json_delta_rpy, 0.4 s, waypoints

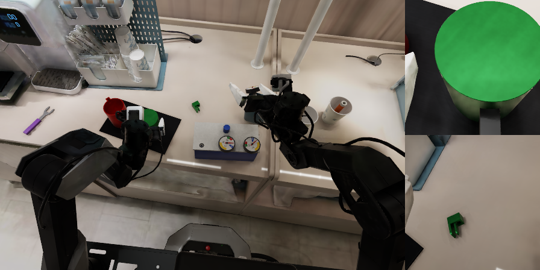R 521 -58 207, 85 48 -23, 38 -85 -38, 95. L 437 250 92, 86 11 -50, 13 -99 1, 94. Camera 69 30 762, 45 4 -89, 10 -100 0

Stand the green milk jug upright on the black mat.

{"right": {"position": {"x": -16.7, "y": 43.0, "z": 24.0}, "rotation": {"roll": 10.7, "pitch": 1.0, "yaw": -0.2}}, "left": {"position": {"x": 18.2, "y": 2.3, "z": -20.3}, "rotation": {"roll": 0.2, "pitch": 0.5, "yaw": -0.3}, "grip": 0.93}}
